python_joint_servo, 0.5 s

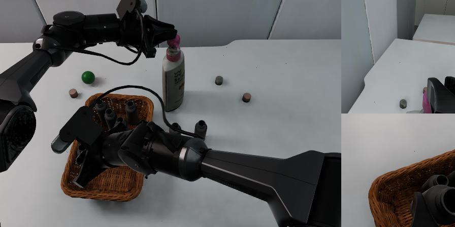R joints 62 117 -84 4 20 -5, 252 187 159, 30 63 -72, 89 -45 -3, 30. L joints -13 127 -108 91 -58 -78, 502 8 275, 33 -90 -27, -94 -34 0, 9. Camera 3 2 696, 55 1 -84, 0 -100 -1
right.servo_j([1.083, 2.042, -1.474, 0.063, 0.346, -0.083])
right.gripper.move(0.030)
left.servo_j([-0.232, 2.220, -1.886, 1.596, -1.007, -1.365])
left.gripper.move(0.009)

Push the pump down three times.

right.servo_j([1.130, 2.222, -1.439, -0.011, 0.108, -0.007])
right.gripper.move(0.020)
